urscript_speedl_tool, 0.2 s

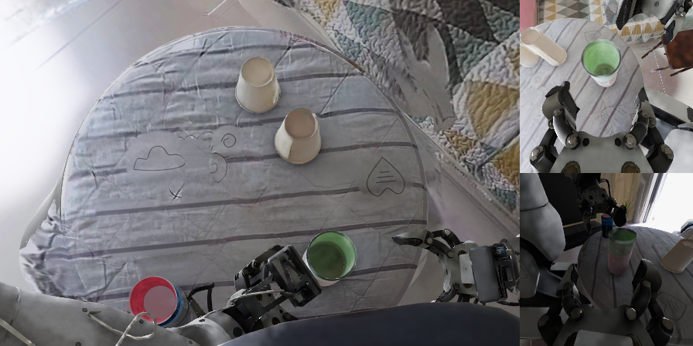R 194 909 73, -99 4 -10, -10 -1 99, 102. L 56 902 61, 62 62 48, 59 4 -81, 103. Camera 1028, 0 97 24, 100 0 0

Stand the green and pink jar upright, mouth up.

speedl(in_tool([0.000, 0.000, 0.000, 0.00, 0.00, 0.00]), a=5) # right
rq_move(36) # right
speedl(in_tool([0.026, -0.002, -0.110, 0.00, 0.00, -0.01]), a=5) # left
rq_move(36) # left
